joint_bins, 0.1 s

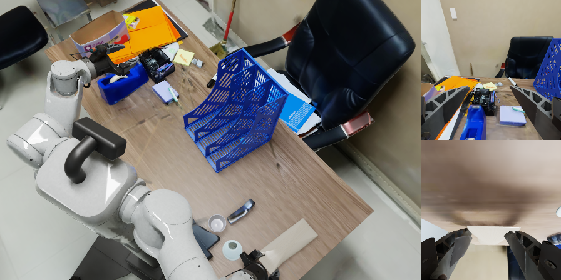R joints -39 34 -42 -125 -100 30 13, 132 -484 16, 66 -23 -71, 34 94 1, 59. L joints 95 -76 -121 -126 -5 48 -43, 463 315 233, 93 -23 -27, -25 -97 -1, 79. Camera -103 -397 1198, 39 24 -89, 53 -85 0

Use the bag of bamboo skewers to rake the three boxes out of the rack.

126 137 146 121 140 112 124 58 128 128 128 128 128 128 128 255
